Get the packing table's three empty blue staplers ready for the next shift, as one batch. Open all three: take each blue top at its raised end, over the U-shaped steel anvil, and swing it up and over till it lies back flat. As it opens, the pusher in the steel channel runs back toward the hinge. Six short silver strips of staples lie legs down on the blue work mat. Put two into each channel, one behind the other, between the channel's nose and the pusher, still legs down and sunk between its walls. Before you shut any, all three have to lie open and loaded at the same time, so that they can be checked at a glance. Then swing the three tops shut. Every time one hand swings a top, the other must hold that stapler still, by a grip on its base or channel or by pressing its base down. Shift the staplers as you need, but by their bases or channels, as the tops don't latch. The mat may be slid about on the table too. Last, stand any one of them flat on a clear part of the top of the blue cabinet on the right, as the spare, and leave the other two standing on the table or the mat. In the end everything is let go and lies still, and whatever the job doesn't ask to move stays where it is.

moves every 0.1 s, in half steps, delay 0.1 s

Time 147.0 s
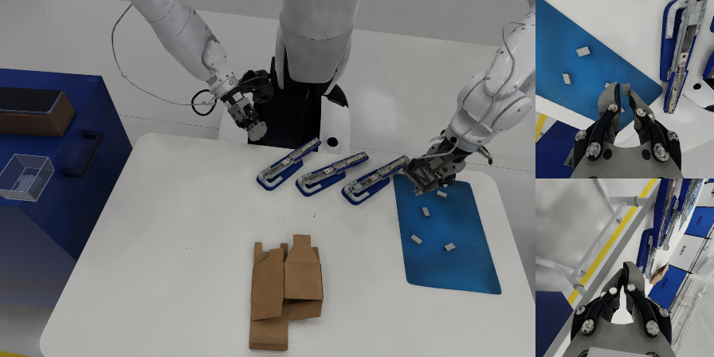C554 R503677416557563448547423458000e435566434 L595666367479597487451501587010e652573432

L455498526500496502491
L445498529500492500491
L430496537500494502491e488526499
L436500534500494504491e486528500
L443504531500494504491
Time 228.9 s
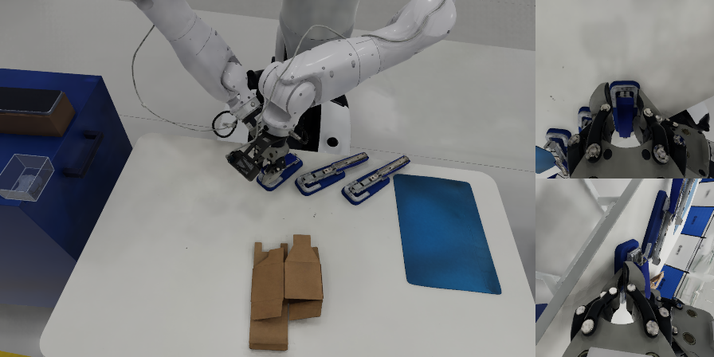C554 R519681400559560447544420459000e445572428 L504675381481597483431500573037e585595424

R497510506 L498496496
R497510506 L498496496
R497510506 L498496496
R500500504 L500488498
R502490500 L502480502
R500484504 L507470505
R495480507 L507462505
R490476513 L522456512500502500500
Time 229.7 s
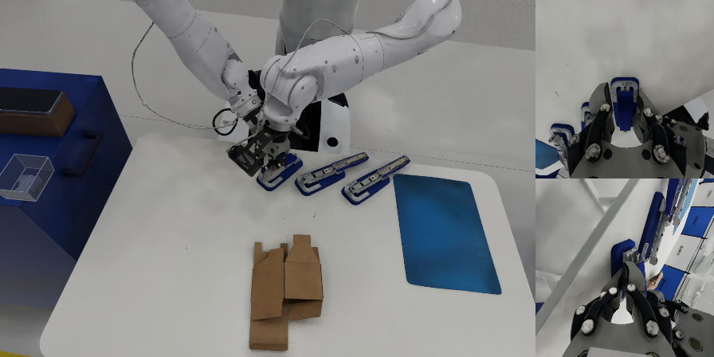C554 R519679400559561447545421459000e445571428 L504672382481597482432500573037e587594423

R488470514500502502500 L538454518500504502500
R499468510 L557468521500506502500
R511468507502504500500 L565480522498508502500
R515470504 L565488524500508502500
R524472499500504500500 L568496526500506502500
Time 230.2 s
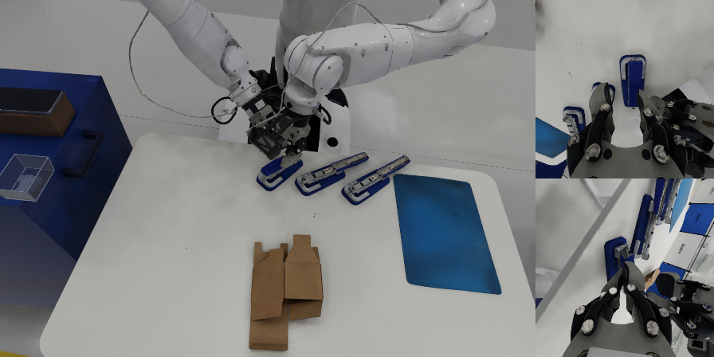C554 R518672402557562446545422457000e442565428 L515663385479596482434500575037e602593420

R532476494 L570500528500506502500
R540476495500504500500e507502495 L572500528500508502500e580488511
R528484497e502504500 L545500521e551486504
R532486496502504498500 L546500517498506500500
R536488494 L557500519498506502500
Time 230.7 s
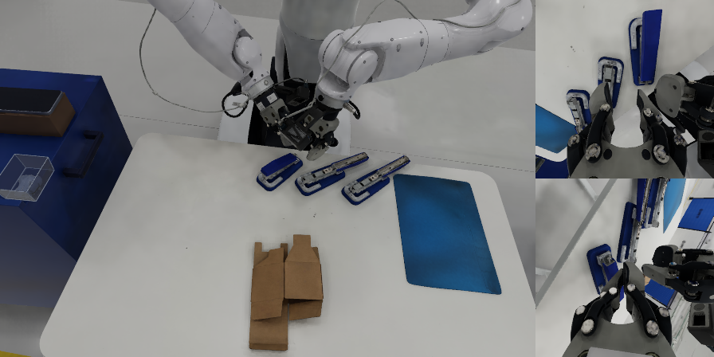C554 R525666401554563444544422455000e444564427 L532662391477596483439499579037e622592423

R549482492500504500500 L573504523500506500500
R534490496 L549504520
R534492498 L547504521500504502500
R534494496502504500500 L557506523498506504500
R541490491 L574510525500506502500
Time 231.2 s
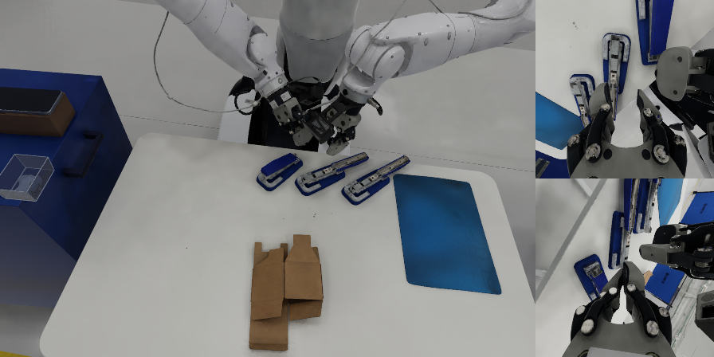C554 R532664399552563443543422454000e448565425 L543662395475595483442500582037e634589427

R530494496 L549506520
R526496495500502500500 L547506519500504500500
R530500494500504500500 L557508523500508502500
R539498493500504500500e522522495 L574514527500506500500
R524502497e510518499 L547510519
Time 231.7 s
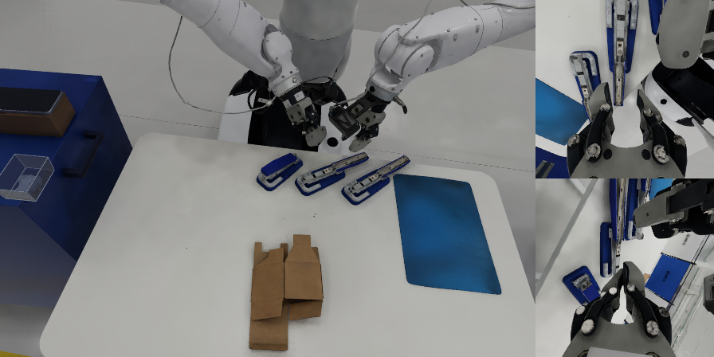C554 R541662397550563441541423452000e453567423 L560663399472595483447500585037e649584436

R520508496 L540512517500504500500
R518514496500502500500 L544512517500506502500
R522514497 L555516520
R514510500 L532510512500502500500
R506512499500502500500 L524512511
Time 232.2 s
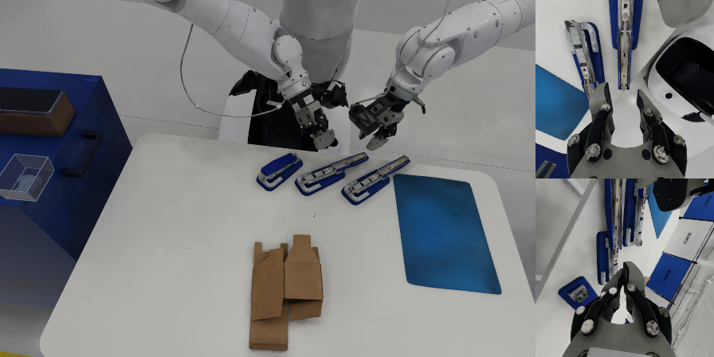C554 R545664396549563440541423451000e456570422 L571666403471594483450500586037e657580443

R504514500 L522514512500504502500
R504514502 L524516511
R504512502500502500500 L519514508e508504517
R504510502 L515512506e506506515
R504510502 L508514503
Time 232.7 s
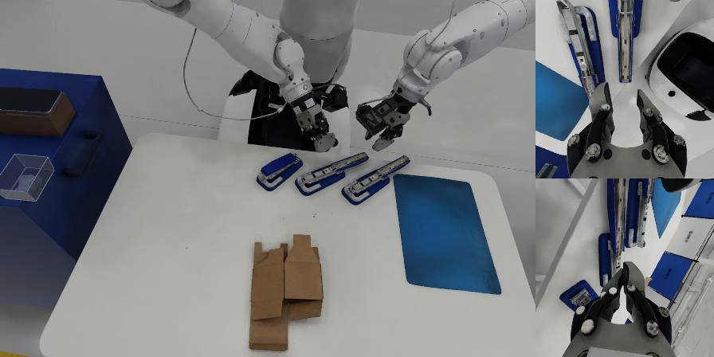C554 R546666396548564439540423451000e458573422 L576668404470594483452500588037e660579447

R502510500 L502516500
R502510502 L498516500
R502510502 L496516502
R502506502 L498512502
R500504502 L498506502
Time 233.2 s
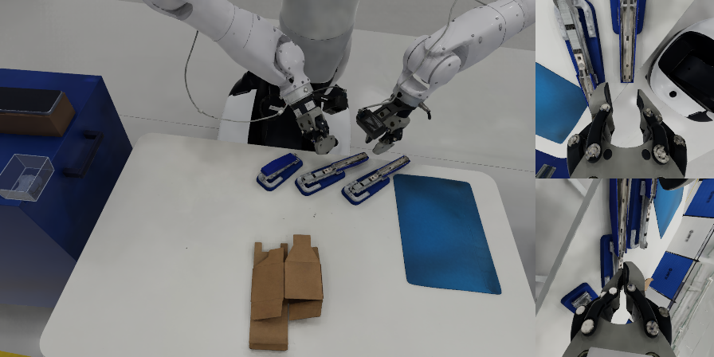C554 R546668395548563439540423450000e459574422 L576671404470594483451500587037e660580447

R502502504 L498502504
R502502504 L498502504
R502502502 L498502504
R500502502
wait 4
R503516494 L496506500
R507532487500496500500 L494510499
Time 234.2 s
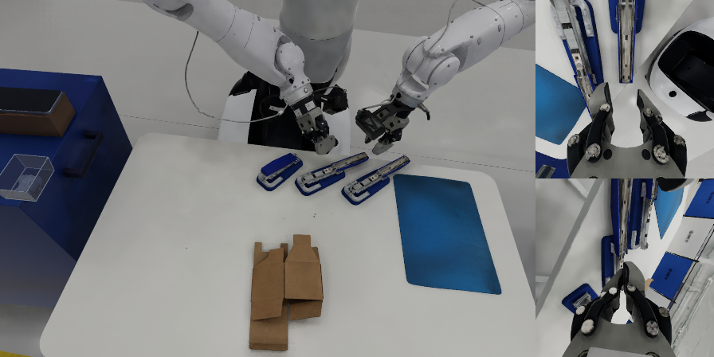C554 R546669396548563439540423451000e459575423 L576672404470594484452500587037e659581447

R503542490 L496516497
R498542496 L495520495
R498536502 L496524497
R500530502 L494524497
R500520500 L496522497
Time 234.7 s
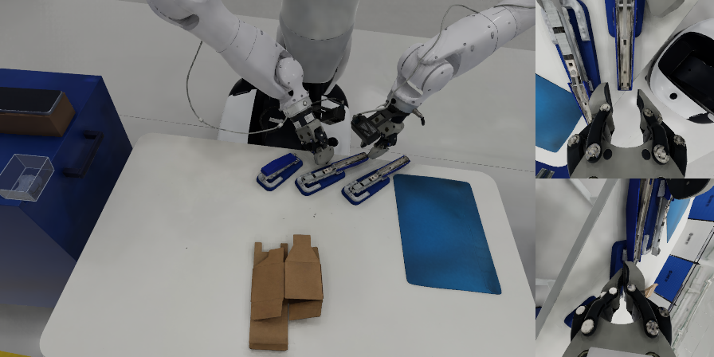C554 R547677394549563440541423451000e462580424 L574676404470594484452500588037e658583446

R498516500 L496520497
R500508500 L500514496
R500506500 L500512498
R500506500 L500512496
R498510500 L498512498
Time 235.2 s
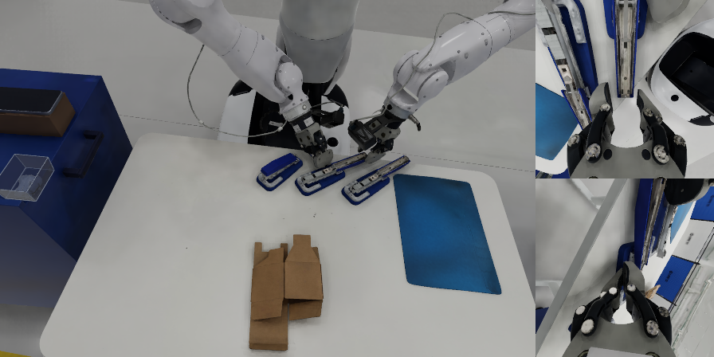C554 R547681394549563440540423451000e463582424 L573680403470594484452500587037e656585445

R496512502 L498510498
R493516507 L500506498
R491518509 L502504498
R491518509 L502502498500500500494
R489518509e493512507 L500502500500500500494
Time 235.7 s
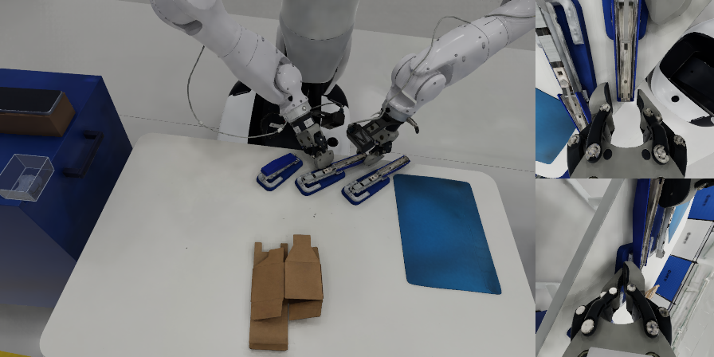C554 R548681394550561439539421452000e463583425 L573682403470594484452500587036e655586445

R489518509e493510507 L500500500500500500488
R489518509 L500500500500500500488
R489518509 L502500500500500500488
R489518511 L500500500500500500488
R489518511 L500500500500500500494
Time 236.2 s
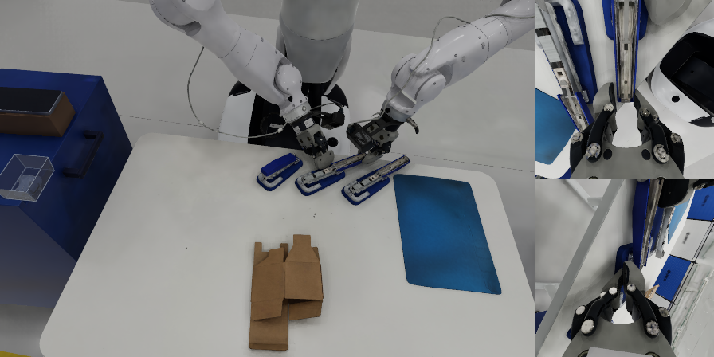C554 R548681394550561439539421453000e463584425 L573682403470594484452500588025e655586445

R489518509 L500500500500500500494
R489518509 L500500500500500500494
R489518511 L500500500500500500504
R489518511
R489518509
R489518509
R489518511
R489518511
R489518509
R489518509
R489518511
R489518511
R489518509
R489518509
R489518511 L500494500
R489518511 L500488500
R489518509 L500474500
R489518509 L500464500502500498500
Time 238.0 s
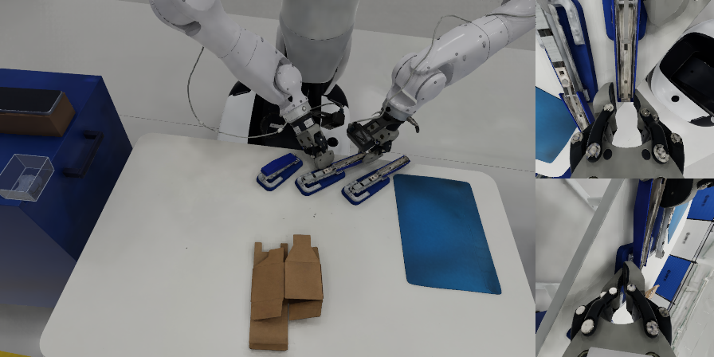C554 R548681394550561439539421453000e463584425 L573680403470594484452500587025e655586445

R489518511 L496456497
R489518511 L491454495
R489518511 L487454491500500498500
R489518511 L485454490
R489518511 L478454488
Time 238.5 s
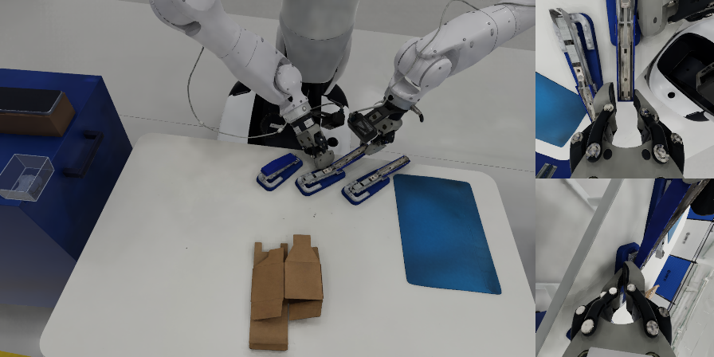C554 R548681394551561439539421453000e463584425 L571671402472595485451499587025e656583443

R489518509 L476454485500500498500
R489518511 L472456483
R489518511 L467458480
R489518511 L463462478500500500500
R489518511 L459464477
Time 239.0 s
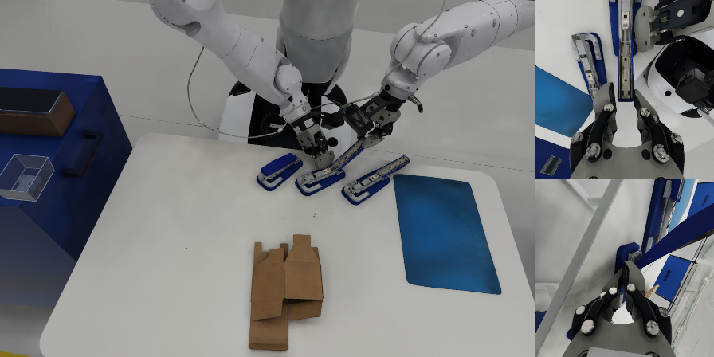C554 R548681394550561439539421453000e463584425 L567661400475596486451499587025e653582439

R489518511 L455468475498502500500e467514474
R489518511 L457474475
R489518511 L457482475500500500500
R489518511 L459488477
R489518511 L459492477500498498500
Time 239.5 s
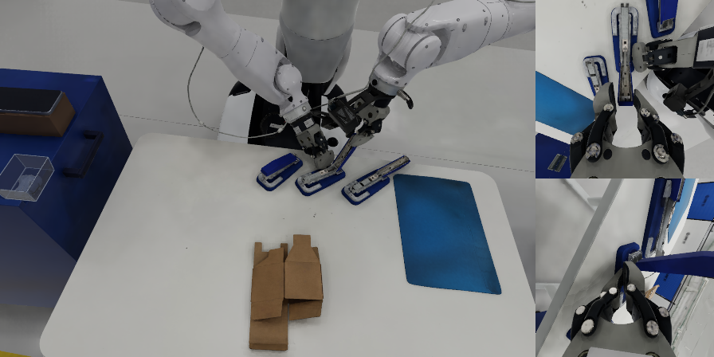C554 R548681394550561439539421453000e463584425 L557654394475596486452500588026e645585432

R489518511 L461496476502498496500
R489518511 L461502478
R489518511 L461506478e458492467
R489518511 L463512480502500498500e458490467
R489518511 L465516480
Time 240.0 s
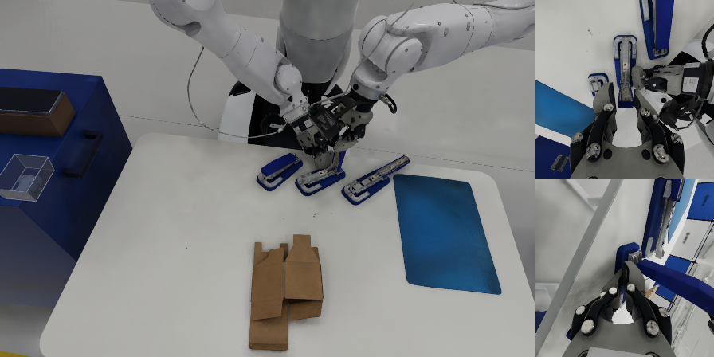C554 R548681394550561439539421453000e463584425 L546653388476596487451500587026e635585425

R489518511 L465520480503500496500
R489518511 L468524482503500496500
R489518511 L470528483
R489518511 L472532483502498496500
R489518511 L474536485503498494500e456498483
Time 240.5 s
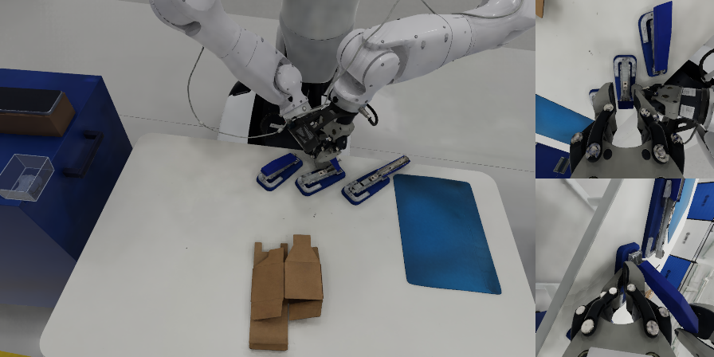C554 R548681394550561439539421453000e463584425 L536657383477597488452500588026e624586420

R489518511504500503500 L476538487503500496500e456498485
R489518511 L480542488
R489518511505500505500 L483542490502498496500
R489518511505500505500 L494530497
R489518511505500505500 L498528498
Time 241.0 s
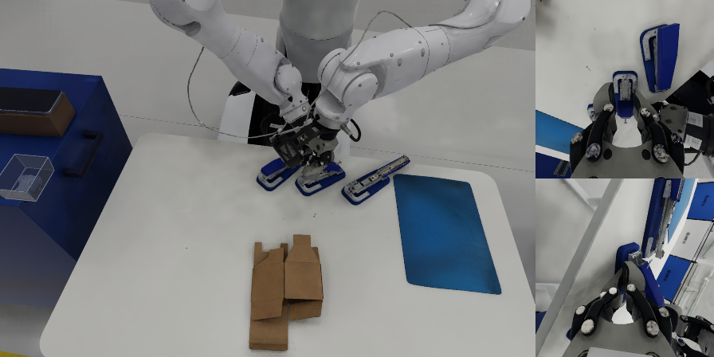C554 R548681394551561439538421453000e463584425 L530665379479597488452500588026e614587417

R489518511505500505500 L496532498503500496500
R489518511505500505500 L496534498
R487518512505500505500 L500524500
R487518512505500505500 L502520502
R489518511505500505500 L504522502
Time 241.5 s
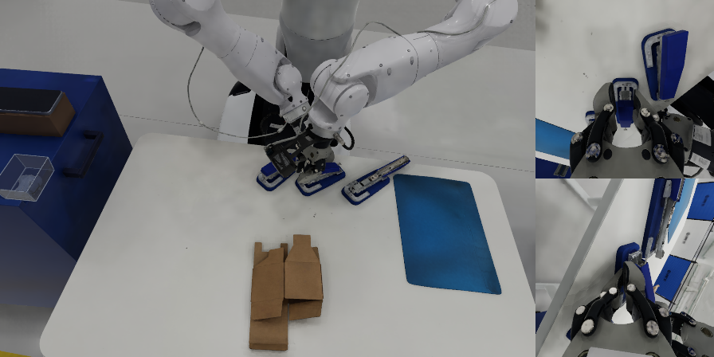C554 R548681394551561439538421453000e463584425 L528670378480597489452500588026e609588418

R489518511505500505500 L504524502
R489518511505500505500 L504522503
R487518512505500505500 L504522503
R487518512505500505500 L504520503
R489518511 L506514503
